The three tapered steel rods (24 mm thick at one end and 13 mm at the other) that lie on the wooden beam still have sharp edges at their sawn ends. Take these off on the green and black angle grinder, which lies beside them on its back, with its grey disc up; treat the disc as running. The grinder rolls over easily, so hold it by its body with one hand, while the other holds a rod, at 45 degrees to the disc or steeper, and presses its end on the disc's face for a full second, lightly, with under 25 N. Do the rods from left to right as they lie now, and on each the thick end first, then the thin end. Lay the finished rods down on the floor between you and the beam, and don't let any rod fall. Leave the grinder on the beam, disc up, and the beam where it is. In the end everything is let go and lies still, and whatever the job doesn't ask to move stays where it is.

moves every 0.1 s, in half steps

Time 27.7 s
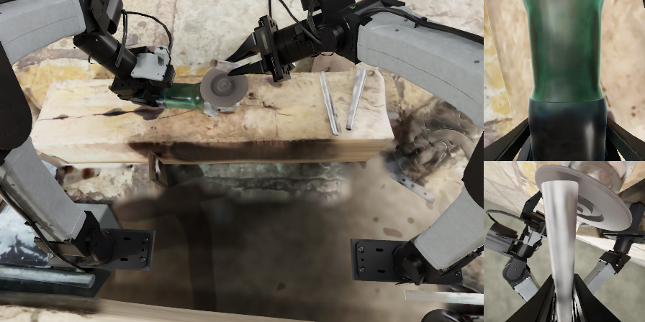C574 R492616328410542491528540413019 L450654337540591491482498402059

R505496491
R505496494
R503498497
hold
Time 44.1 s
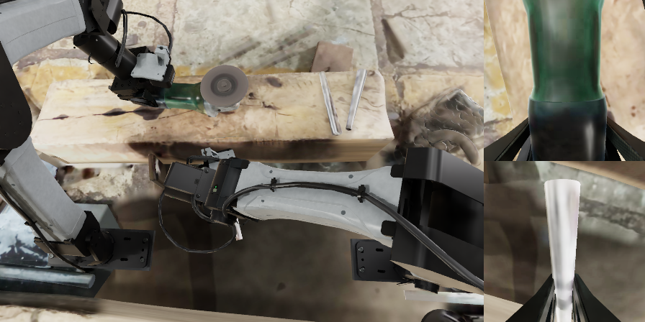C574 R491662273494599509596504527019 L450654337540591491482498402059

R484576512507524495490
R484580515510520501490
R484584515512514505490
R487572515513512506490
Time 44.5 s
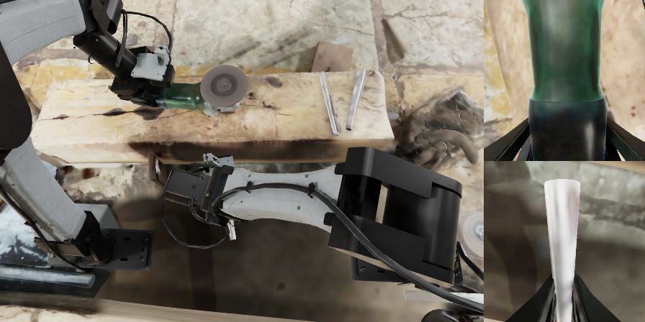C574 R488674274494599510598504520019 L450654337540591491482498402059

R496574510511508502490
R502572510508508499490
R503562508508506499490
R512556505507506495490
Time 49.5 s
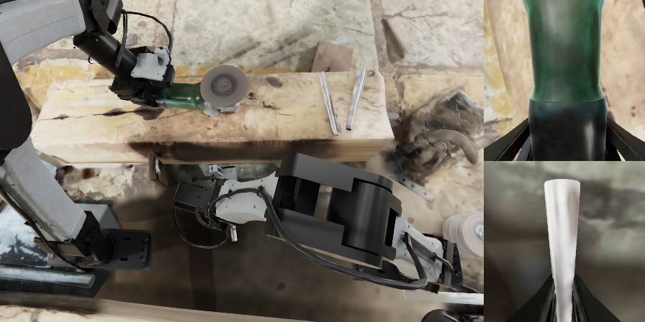C574 R489693274498599510598500517019 L450654337540591491482498402059

R502500501501500498532
R503500500501500498532
R503500500500500500526
hold
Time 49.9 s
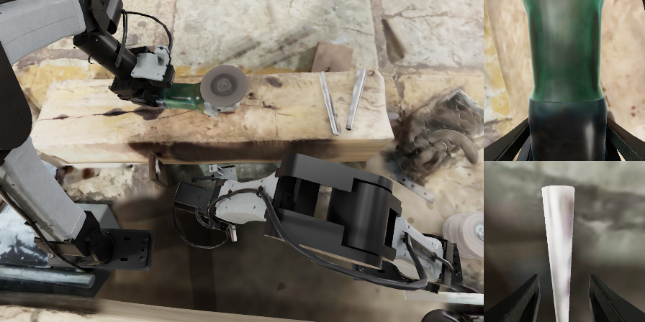C574 R489693274498599512598500517049 L450654337540591491482498402059

hold
R503502497
R503502497
R503502497
R503502497
R504488495
R503474497
R504440495
R503406497
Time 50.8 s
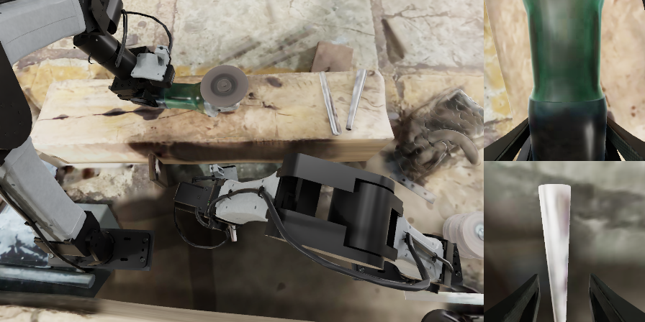C574 R490691274500599511598498517049 L450654337540591491482498402059

R497364497
R496342499
R500334497
R511338494497500495500
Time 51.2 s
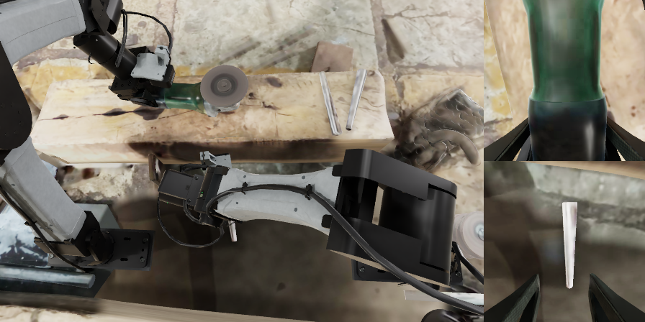C574 R486668275495599513598503517049 L450654337540591491482498402059

R524346494495500490500
R532352494494500489500
R552370508494500489500
R567386524494500489500
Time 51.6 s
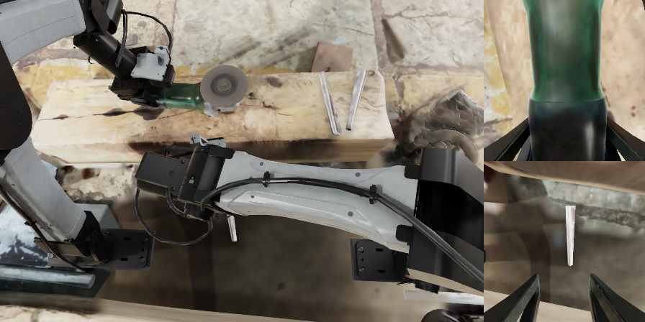C574 R487647276495599513598503517049 L450654337540591491482498402059

R582418540492500491500
R586444554491500492500
R581462553491498495500
R578476547490494496500
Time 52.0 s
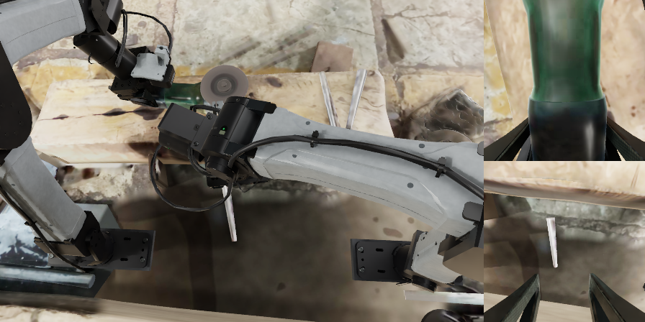C574 R497638286498599512599500513049 L450654337540591491482498402059

R579484543489492498500
R578486544489492498500
R557486532490492499500
R555484532490492502500
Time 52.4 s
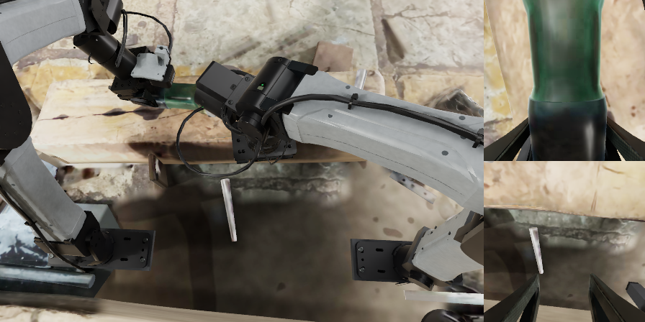C574 R508637296501600510599498511049 L450654337540591491482498402059

R559486533490490502500
R568484541490492502500
R557484532492494503500
R556484530492492503500
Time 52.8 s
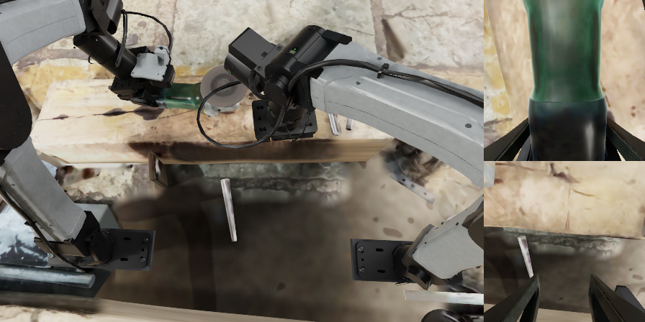C574 R517636305501600508599498511049 L450654337540591491482498402059

R555484532492490503500
R564484540489492504500
R552484532492494503500
R549480535493492505500
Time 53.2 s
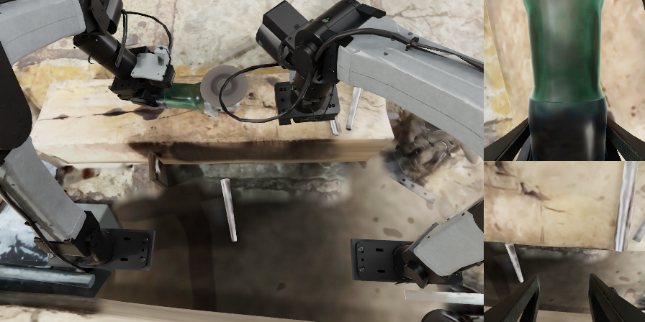C574 R527635312502600505599497510049 L450654337540591491482498402059

R545480540492492506500
R553480549492492506500
R545488540492494506500
R545498537489492504500
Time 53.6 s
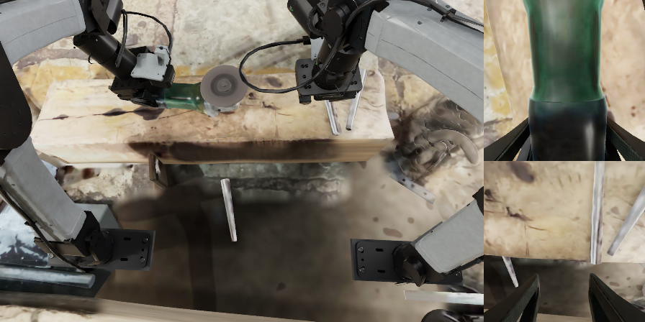C574 R535632321501600506600498509049 L450654337540591491482498402059

R546504535487490502500
R548502545489492504500
R540500533490494505500
R533510526490494505500
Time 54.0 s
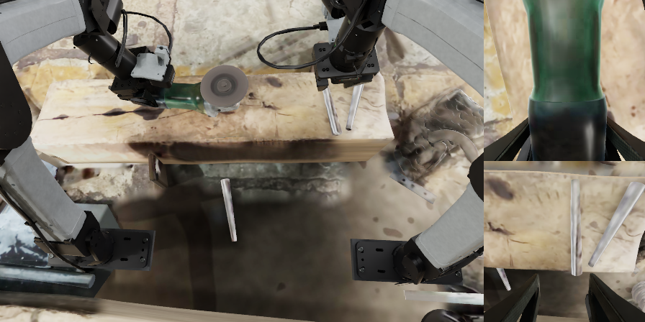C574 R543632328502600504600498509049 L450654337540591491482498402059

R524516518490492505500
R523522520490492505500
R517518514492494506500
R511520512495496506500
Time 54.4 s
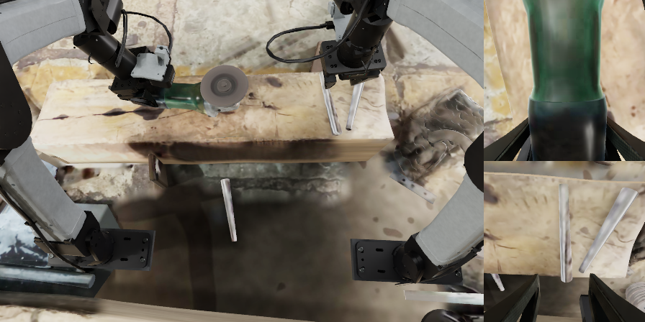C574 R547635331503600501599497511049 L450654337540591491482498402059

R501520508496496507500
R498524506496496507500
R499528504495496506500
R502530501495496506500
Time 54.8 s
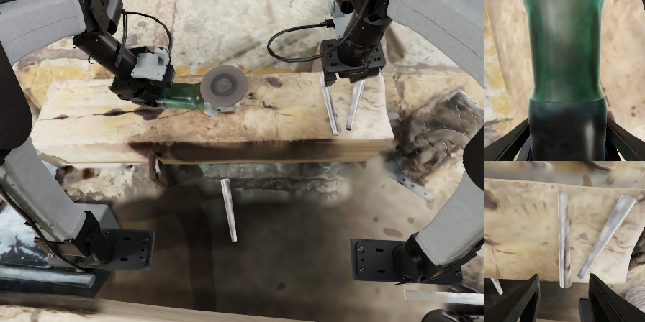C574 R548636333502600503599498512049 L450654337540591491482498402059

R501534496493498505500
R500534494493498505500
R500528494493498505500
R500524494493498505500
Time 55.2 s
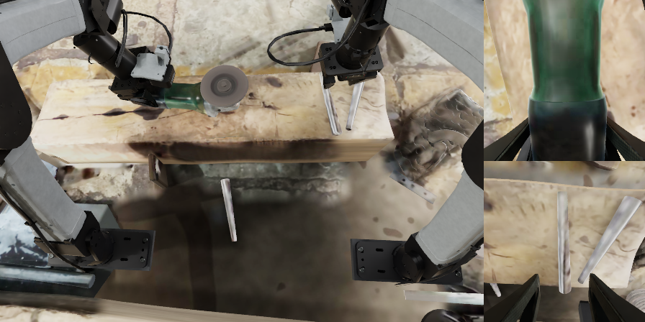C574 R548639333502600502599498512049 L450654337540591491482498402059

R500518494493498505500
R499516492493498505500
R499516492492498506500
R499516492492498506500
R501516490492498506500
R501516490493498505500
R501516490493498505500
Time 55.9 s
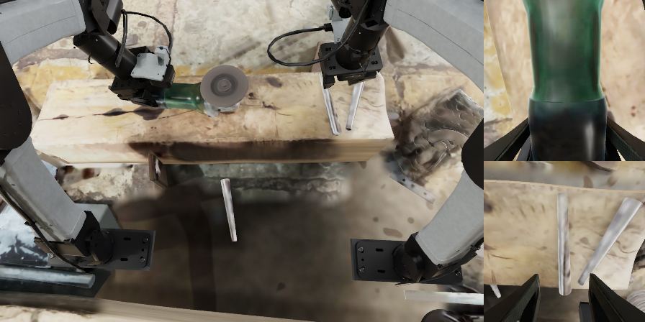C574 R548639333502600503599498512049 L450654337540591491482498402059

R501516490493498505500
R499514492492498506500
R499512492492498506500
R499512492493498505500
R499512492493498505500
R499512492493498505500
R499512492492498506500
R499512492492498506500
R499512492493498505500
R499512492493498505500
R499512492493498505500
R499512492492498506500
R499512492493498505500
R499512492493498505500
R499512492493498505500
R499524492492498506500
R501534493492498506500
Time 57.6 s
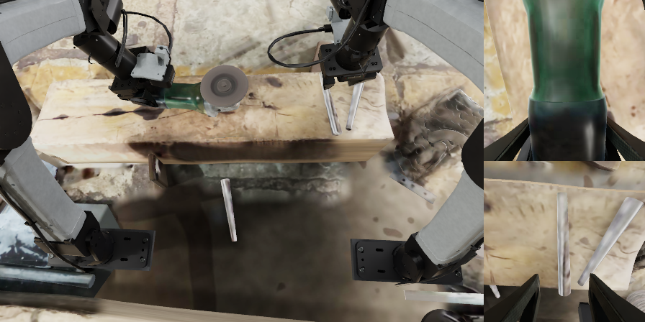C574 R548640333502600502599498512049 L450654337540591491482498402059

R504552493493500505500
R504564495495500503500
R501572498496500505500
R500572503
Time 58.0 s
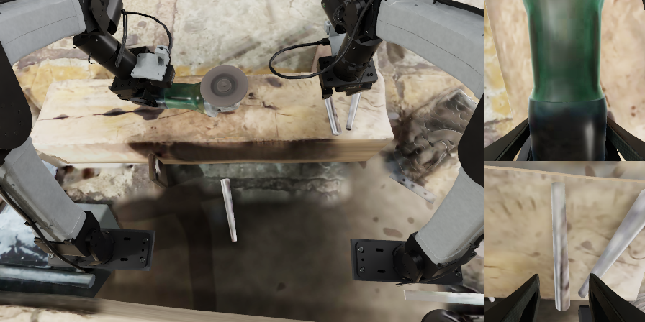C574 R549649332503600500599497512049 L450654337540591491482498402059

R499552504
R496546505
R495540506500498506500
R496536502
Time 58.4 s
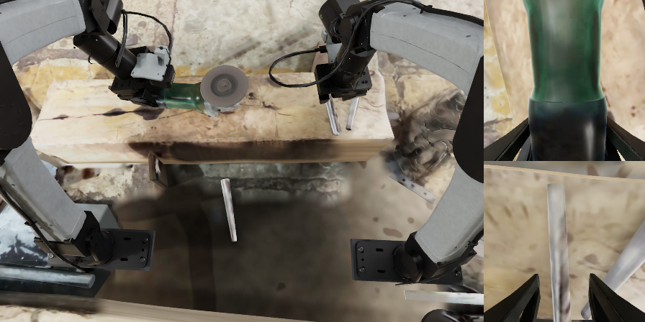C574 R549655332502600501599498512049 L450654337540591491482498402059

R497538497496498505500
R498534496
R498528496
R498524496
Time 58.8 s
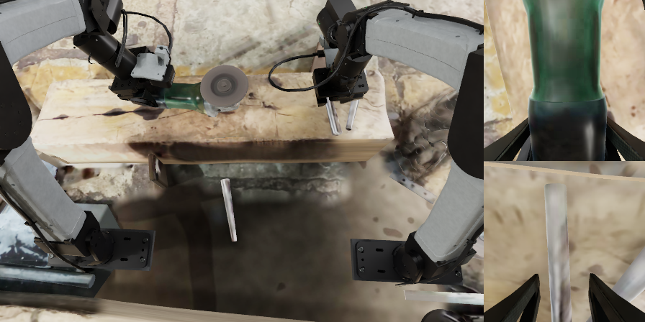C574 R549659333502600501599498512049 L450654337540591491482498402059

R498520496
R498520493496498505500
R499520492496498505500
R499508492495498503500
R498496493495500503500
R498498493495500503500
R498498496
R498498496
R498498496
R498498496
R498498496
R498498496
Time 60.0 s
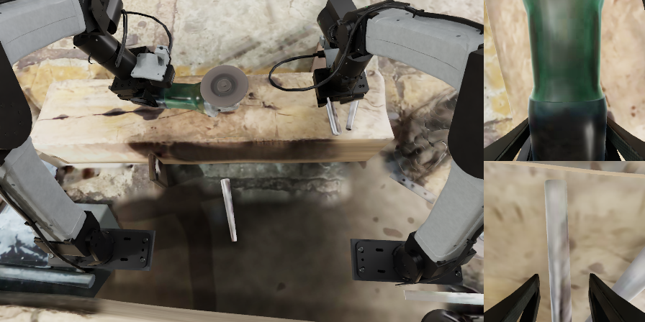C574 R549658332502600500599499512049 L450654337540591491482498402059

hold
hold
hold
hold
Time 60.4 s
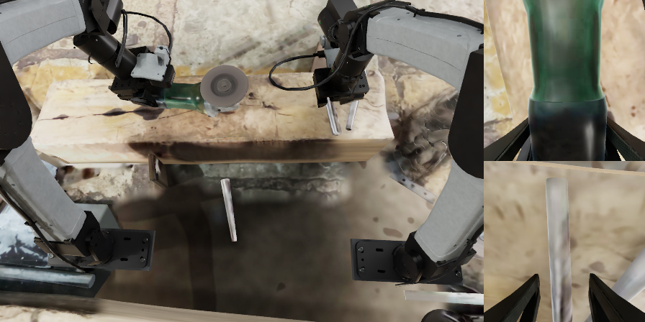C574 R549658332501600499599499512049 L450654337540591491482498402059

R499500502502498501460
R502500501502498501460
R502500501500500500468
R502500501500500500482
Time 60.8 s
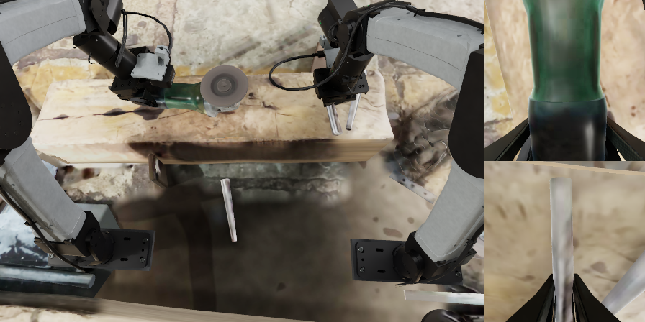C574 R549658332500600499599500512018 L450654337540591491482498402059

R502500501500500500482
R502500501501500498482
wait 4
R502488501
R500474500
R499442502
R497410503502498501490
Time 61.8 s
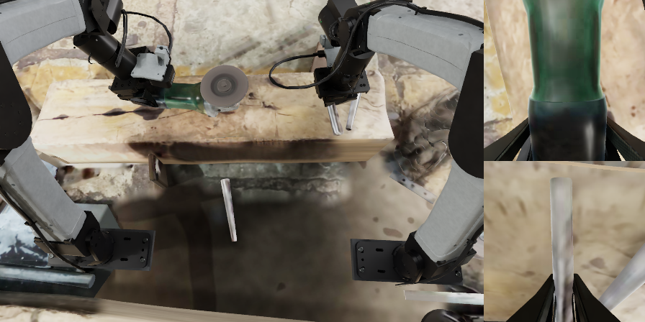C574 R549656332500600497599500512019 L450654337540591491482498402059

R486384509503494508490
R478372507507490514490
R462380504509482524490
R448392502509476532490
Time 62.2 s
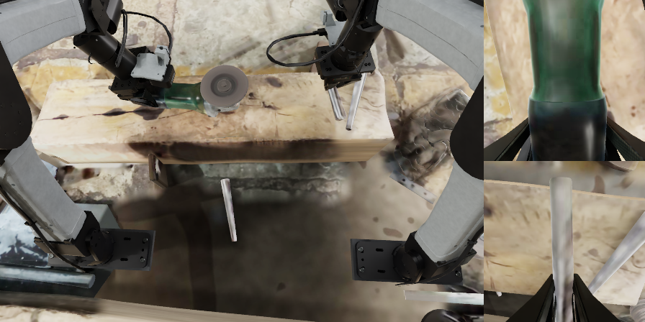C574 R545644335495600499598505517019 L450654337540591491482498402059

R434404503513470540490
R423412509514466544490
R416410511519464548490
R413404514522462551490
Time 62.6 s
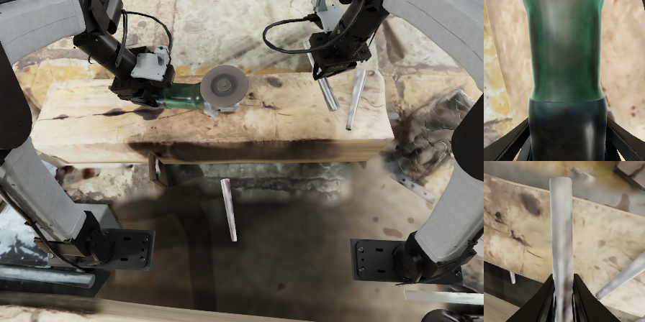C574 R537636337478598500593521530019 L450654337540591491482498402059

R412402516525462551490
R410398514528460553490
R409394510529458555490
R407390509532458555490
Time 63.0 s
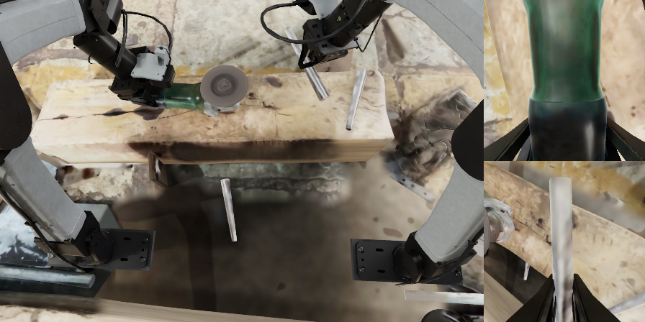C574 R528629339460592501582535546019 L450654337540591491482498402059

R407384506533456556490
R407378506536456556490
R410372503538456557490
R412372500538456557490
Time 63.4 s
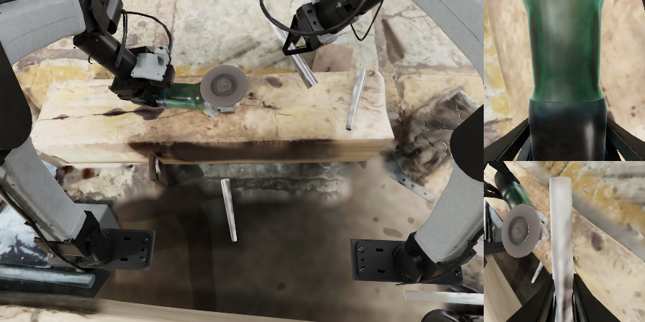C574 R519619341443582502564543563019 L450654337540591491482498402059

R417370494538456557490
R419370490538456557490
R421370487539456558490
R424370484539456558490
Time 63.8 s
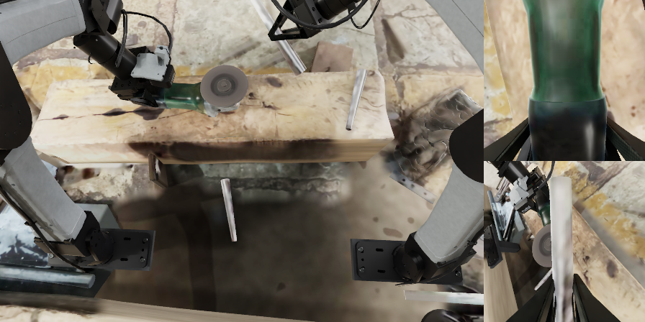C574 R511609341429570500545545578019 L450654337540591491482498402059

R419378480542456558490
R416386477544456559490
R408406475546458559490
R402422472546460559490
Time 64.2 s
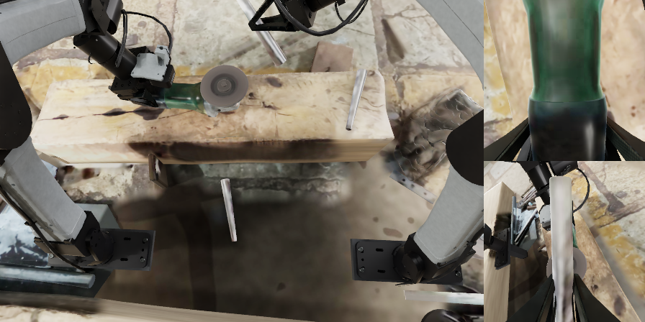C574 R502603340418557496524540589019 L450654337540591491482498402059

R412444473542466553490
R422440477540472548490
R442442484531480540490
R460446488522486533490
